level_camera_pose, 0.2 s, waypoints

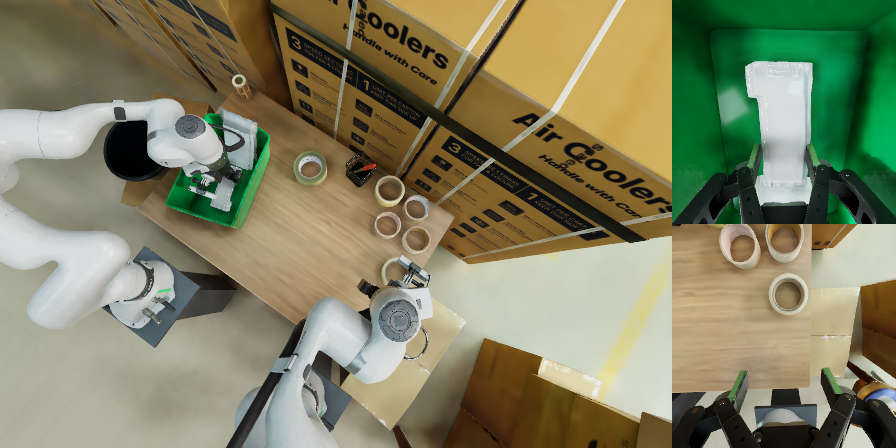R 123 954 -25, 6 99 8, 82 0 -57, 85. L -367 1160 365, -1 100 -9, -95 2 31, 53. Camera 1201, 0 98 18, 100 0 0
R531738244506599508582500443085 L408790341499600491405502531053

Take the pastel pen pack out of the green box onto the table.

R531739244505600508582500443086 L405788340496599490406500533013
